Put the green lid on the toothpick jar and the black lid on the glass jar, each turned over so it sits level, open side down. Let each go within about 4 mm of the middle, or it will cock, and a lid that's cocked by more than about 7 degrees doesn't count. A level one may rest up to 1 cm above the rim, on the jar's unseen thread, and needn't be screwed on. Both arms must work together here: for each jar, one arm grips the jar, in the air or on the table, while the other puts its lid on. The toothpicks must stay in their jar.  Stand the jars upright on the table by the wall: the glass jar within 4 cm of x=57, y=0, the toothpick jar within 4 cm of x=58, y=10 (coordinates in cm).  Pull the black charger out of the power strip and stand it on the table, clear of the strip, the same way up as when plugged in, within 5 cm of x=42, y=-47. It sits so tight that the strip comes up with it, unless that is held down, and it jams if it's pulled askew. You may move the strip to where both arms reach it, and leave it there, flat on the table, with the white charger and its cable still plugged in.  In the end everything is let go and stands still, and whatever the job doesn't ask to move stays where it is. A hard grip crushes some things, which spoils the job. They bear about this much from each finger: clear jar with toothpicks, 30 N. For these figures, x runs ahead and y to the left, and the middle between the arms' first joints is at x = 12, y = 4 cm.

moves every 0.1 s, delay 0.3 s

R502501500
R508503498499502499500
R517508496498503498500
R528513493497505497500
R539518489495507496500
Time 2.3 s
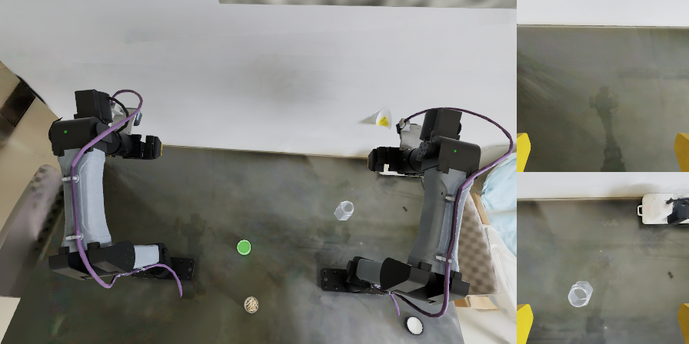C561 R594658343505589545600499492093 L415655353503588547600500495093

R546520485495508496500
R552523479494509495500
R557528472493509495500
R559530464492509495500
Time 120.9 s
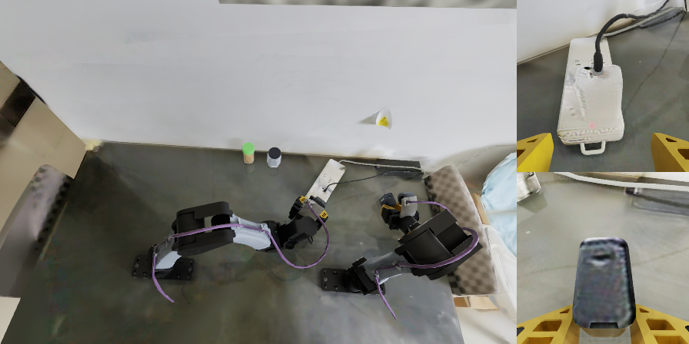C561 R620725338485553583599501517028 L549712332558535573577504436062

R515505502 L500492499
R516505502
R517506503
R517507503
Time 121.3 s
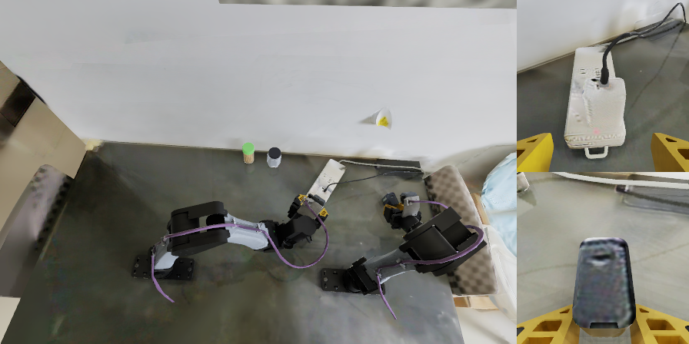C561 R623726339486553583599500516028 L549707332559532574578501438062

R514505502
R511503501
R508502501
R508502501
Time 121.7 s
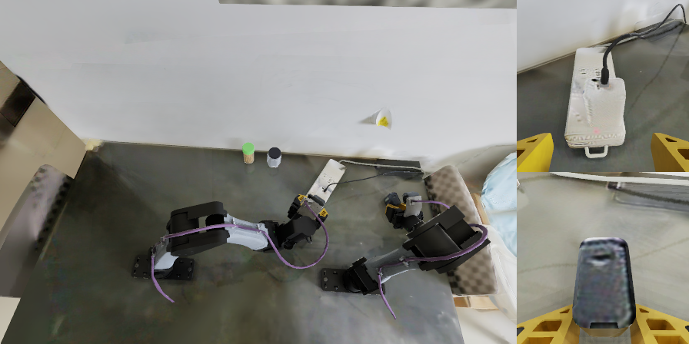C561 R626727339487554583599501515028 L548707332559533574578502438062

R508502501
R508502501
R506502501
R503502500
R500502499
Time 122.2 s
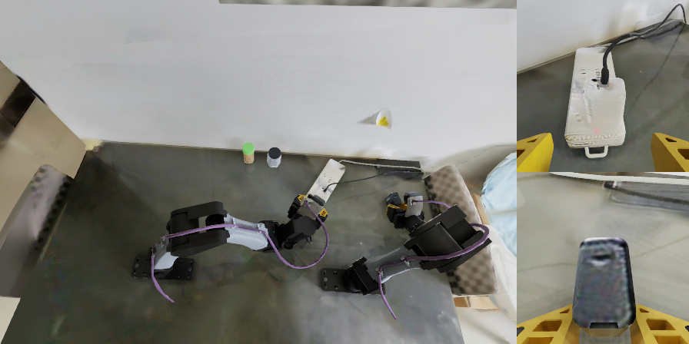C561 R627727339487554584599500515028 L548707332559533574578502438062

R499502499
R499502499
R499502499
R499502499
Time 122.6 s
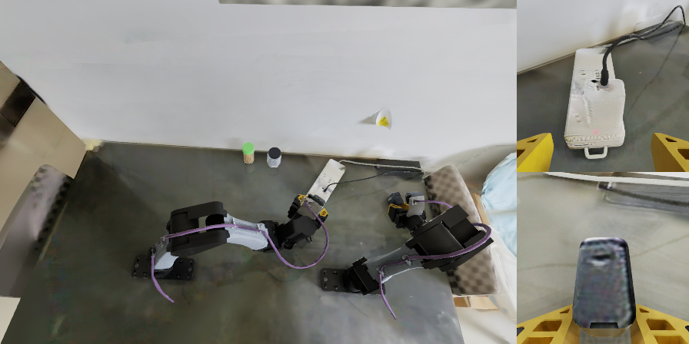C561 R628727340488553584599500515028 L549707332559532574578501438062

R499502499
R499502499
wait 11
R499501499499500501523
R499501499499500501523
R499501500499500501517
R500498500
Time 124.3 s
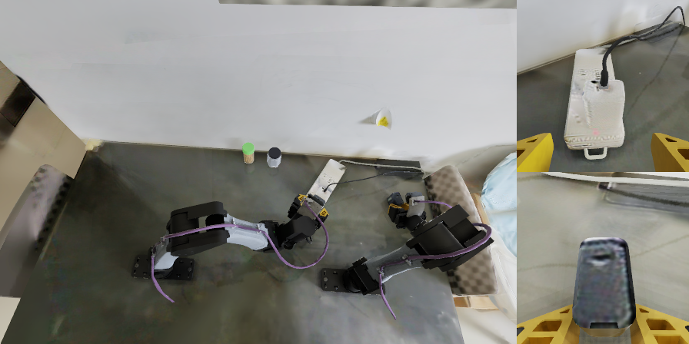C561 R628728340487553584599500515032 L549707332559532574578501438062

R500497501
R500497501
R502493493
R504488484
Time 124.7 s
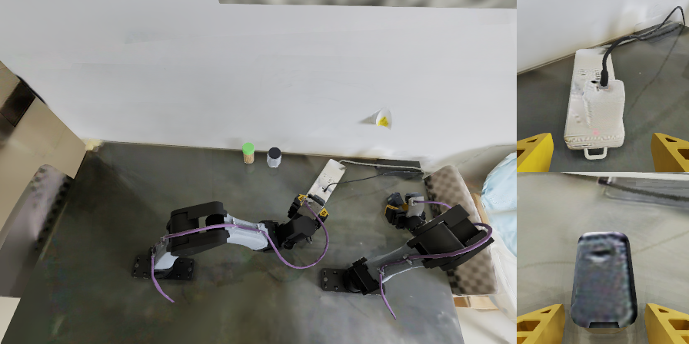C561 R628729339487554583599501514049 L549707332559532574578501438062

R505485479
R503481481503499498500
R500479486504497498500
R497482493504496499500
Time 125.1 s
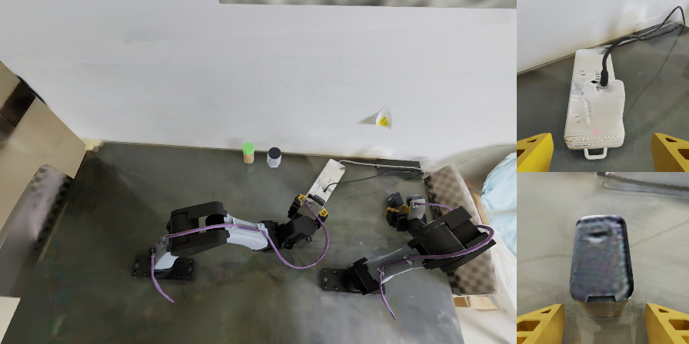C561 R630729334489556582599503512049 L549707332559532574578501438062

R497483495505496499500
R496483496505497500500
R498483495505498500500
R499482496505498499500
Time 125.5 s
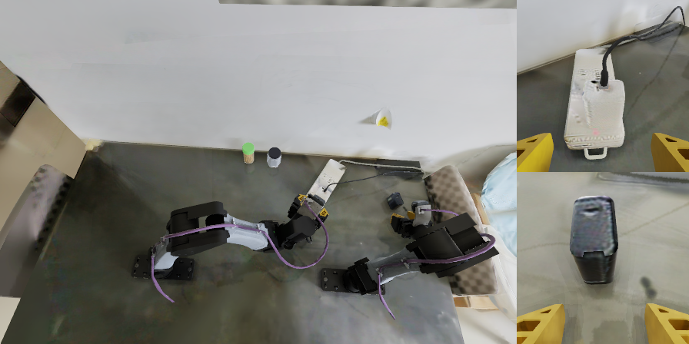C561 R630727330489557581599502513049 L549707332559532574578501438062

R500481496505498499500
R499482495505498499500
R499483498505498499500
R498484501505498499500
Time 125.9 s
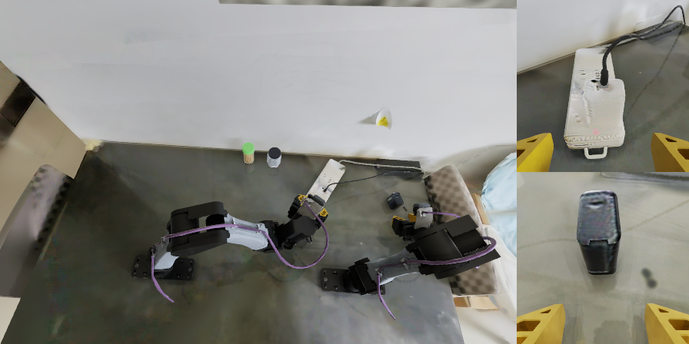C561 R630726327488557581599502513049 L549707332559532574578501438062

R497485503505498499500
R498485504506498499500
R499485504506499499500
R499486504506499499500
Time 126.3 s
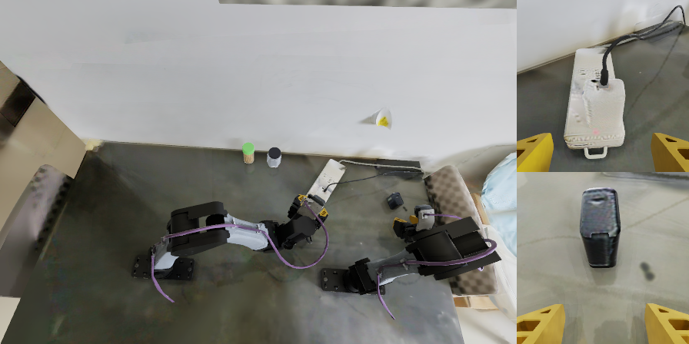C561 R630726326488557581599502513049 L549707332559532574578501438062

R500488503505499499500
R500492502
R500497501
hold
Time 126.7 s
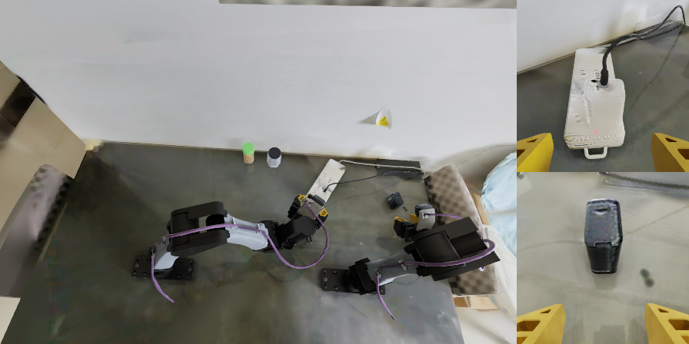C561 R630723326488554583599500515049 L549707332559532574578501438062

hold
hold
hold
hold
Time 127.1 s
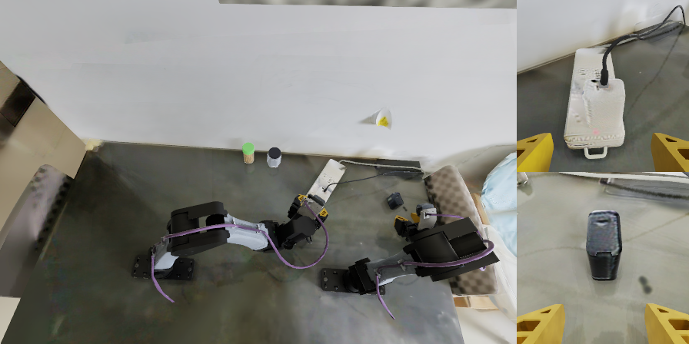C561 R630722327487553584599500515049 L549707332559532574578501438062

hold
hold
hold
hold
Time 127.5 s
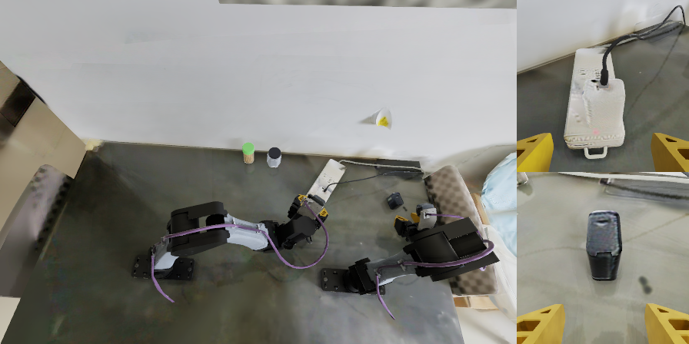C561 R630722327487553584599500515049 L549707332559532574578501438062

hold
hold
hold
hold
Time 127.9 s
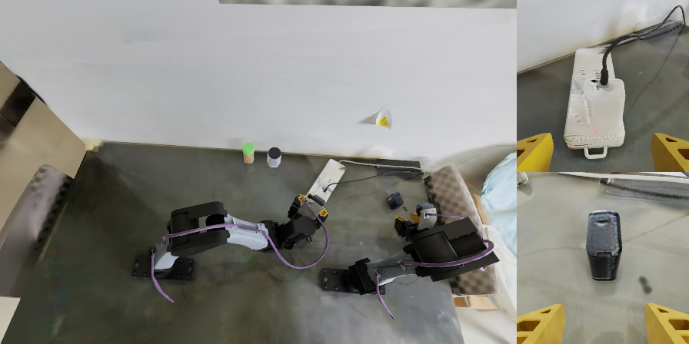C561 R630722327487553584599500515049 L549707332559532574578501438062

hold
hold
hold
hold
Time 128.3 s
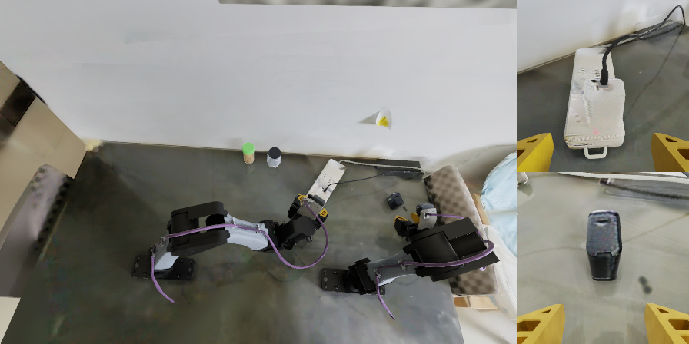C561 R630722327487553584599500515049 L549707332559532574578501438062

done
